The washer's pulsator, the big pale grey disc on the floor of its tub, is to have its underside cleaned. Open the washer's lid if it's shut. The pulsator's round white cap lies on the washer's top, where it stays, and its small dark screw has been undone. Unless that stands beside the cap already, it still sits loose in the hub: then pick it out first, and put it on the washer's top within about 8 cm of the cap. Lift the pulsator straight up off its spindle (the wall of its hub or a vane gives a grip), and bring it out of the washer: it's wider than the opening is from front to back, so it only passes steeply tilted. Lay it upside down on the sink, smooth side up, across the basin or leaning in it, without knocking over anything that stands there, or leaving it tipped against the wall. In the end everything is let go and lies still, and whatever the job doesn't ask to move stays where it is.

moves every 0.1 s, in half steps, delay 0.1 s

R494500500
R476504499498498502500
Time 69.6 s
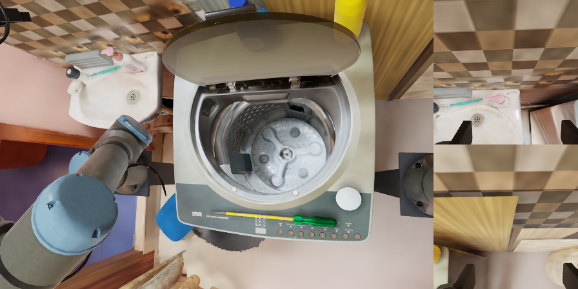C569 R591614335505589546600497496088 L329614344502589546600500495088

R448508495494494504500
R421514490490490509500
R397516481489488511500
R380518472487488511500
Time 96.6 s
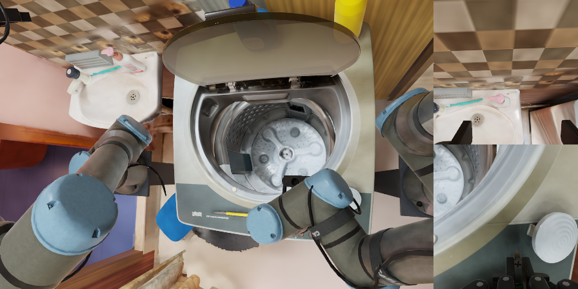C569 R506712227537593506593463497011 L329614344502589546600500495088

R502506500
R500506500
R500504502
hold
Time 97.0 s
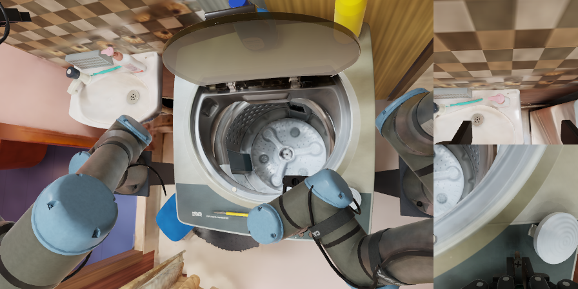C569 R506713227537593506593463497011 L329614344502589546600500495088

hold
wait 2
R502500500498500500514
hold
hold
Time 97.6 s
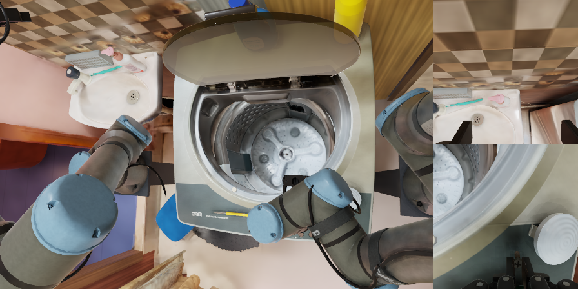C569 R506713227537593505593463497021 L329614344502589546600500495088

R500500500500500500495
R500500500500500500488
R500500500500500500488
hold
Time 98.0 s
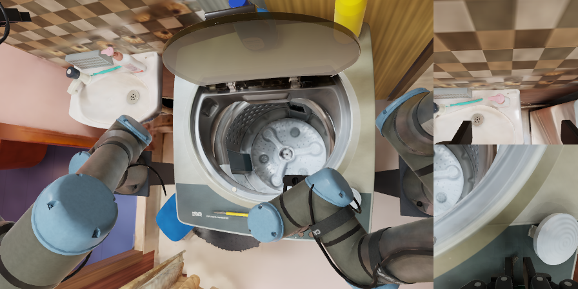C569 R506713227537593505593463497013 L329614344502589546600500495088

hold
hold
hold
hold
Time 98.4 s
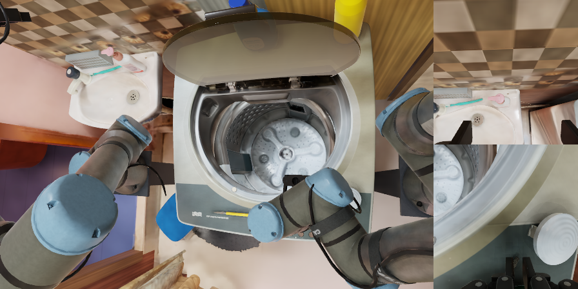C569 R506713227537593505593463497013 L329614344502589546600500495088

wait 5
R500500500500500500507
R500500500500500500507
R498486500500500500508
R496472500
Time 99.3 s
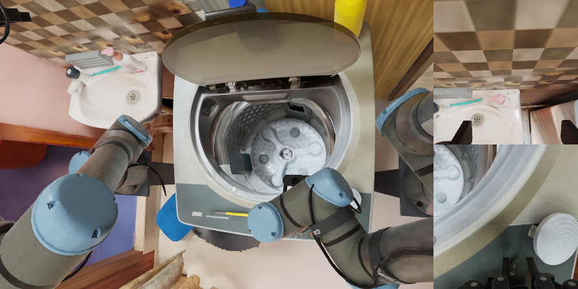C569 R506713227537593505593463497020 L329614344502589546600500495088

R490460505500498502500
R486460509
R481468515500494504500
R479476519500494504500
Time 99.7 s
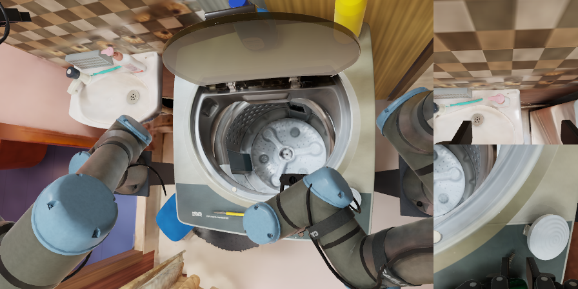C569 R504706228536593506593464498020 L329614344502589546600500495088

R477484521500492504500
R477484521500492504500
R477484521500492506500
R479484523500492506500
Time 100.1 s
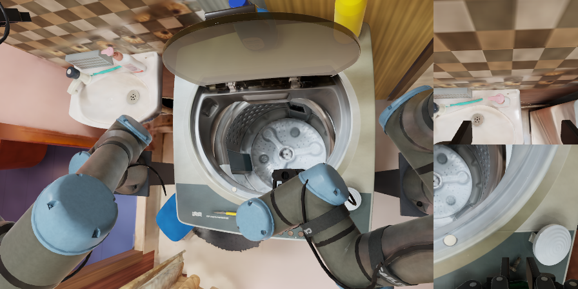C569 R500703232533594508594466503020 L329614344502589546600500495088

R485488515500494504500
R485488515500494502505
R483486517500494504506
R477484523500492506505
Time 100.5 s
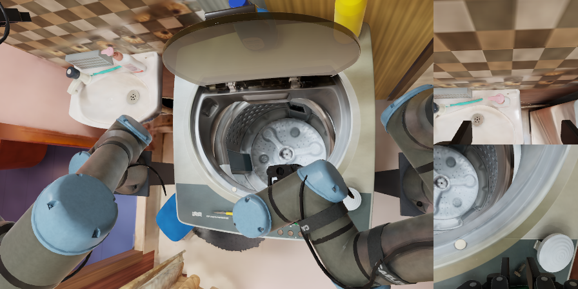C569 R497701235530595509595469507026 L329614344502589546600500495088

R477484521500492506500
R477484521500492504500
R479482521500492504500
R483486519500494504500
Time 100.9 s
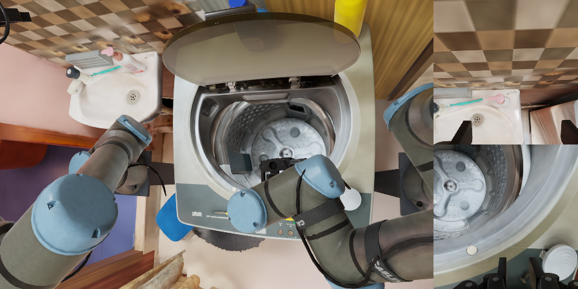C569 R493698239527596511595472512026 L329614344502589546600500495088

R483486517500494504500
R481486519500494504500
R477484521500492506500
R479484523500492506500
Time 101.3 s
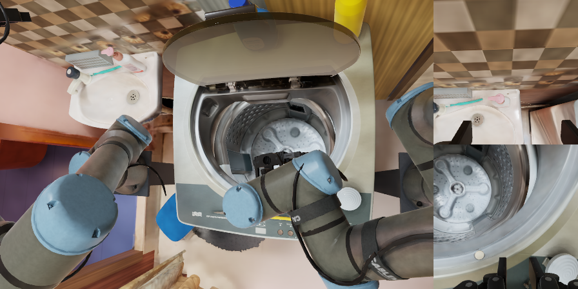C569 R491696242525596512595474515026 L329614344502589546600500495088

R479484521500494506500
R479484519500494504500
R481488517500494504500
R489492511
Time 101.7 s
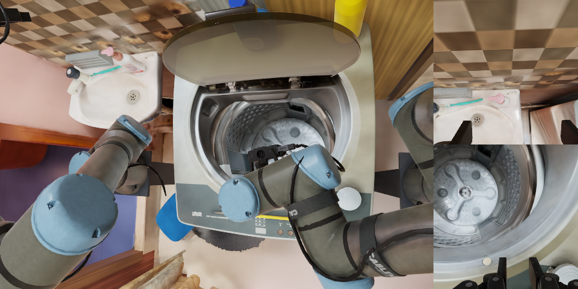C569 R487693245521597513595476519026 L329614344502589546600500495088

R491494510
R489492511500496502500
R487490513
R489492511500494502500
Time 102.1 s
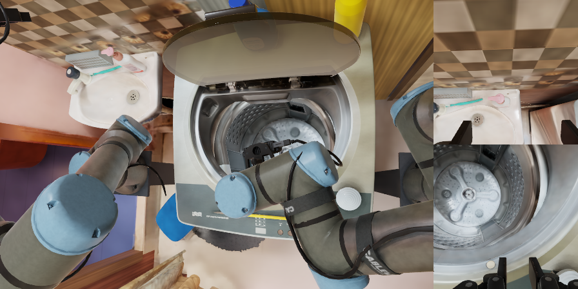C569 R485692247520597513595477521026 L329614344502589546600500495088

R489492511
R491492510500496504500
R490492509
R492494508
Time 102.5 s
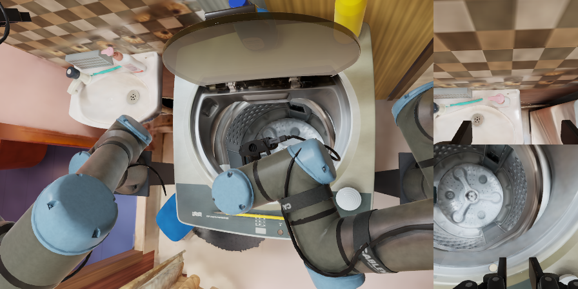C569 R484691249518597514595479523026 L329614344502589546600500495088

R492496508500498500500
R492496506
R494496504500496502500
R496496504
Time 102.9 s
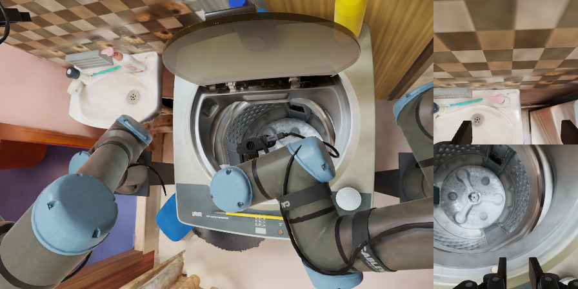C569 R482690250518597514595479524026 L329614344502589546600500495088

R494496506
R496496506
R494496504
R496498504500498502500
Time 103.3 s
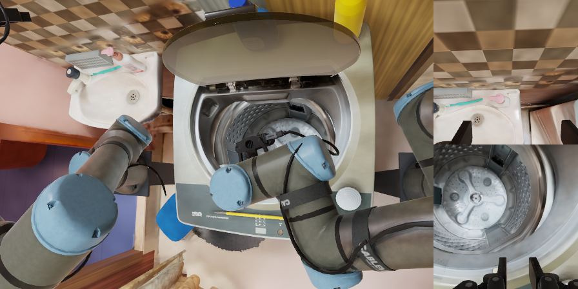C569 R482689251517598514595480525026 L329614344502589546600500495088

R494498504
R496498504
R496496504
R496496504
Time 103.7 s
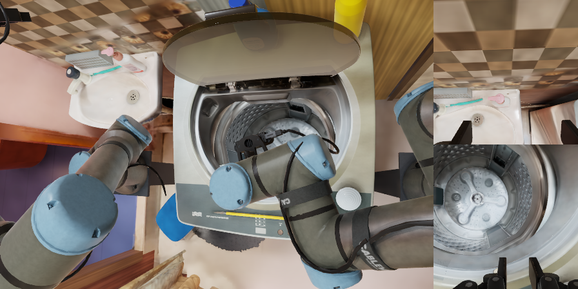C569 R481689251516598514595481526026 L329614344502589546600500495088

R496496506500498500500
R496498504
R496498504
R496498502
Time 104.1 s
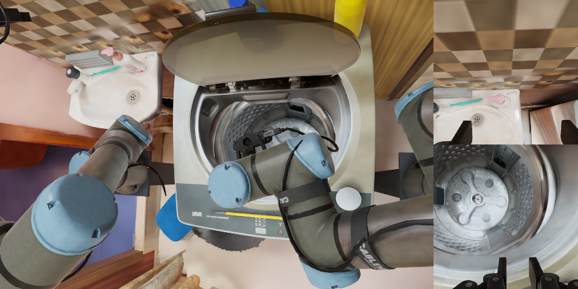C569 R481689252516598514594481527026 L329614344502589546600500495088

hold
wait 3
R496506500
R486520499496500498500
R470544496492502494500
